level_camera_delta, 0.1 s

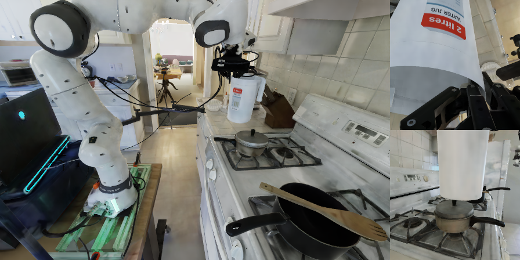R 175 152 766, 20 81 55, -94 0 33, 7. Camera 496, 1 48 88, 100 -1 0

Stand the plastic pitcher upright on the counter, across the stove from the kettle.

R500513552504484499493
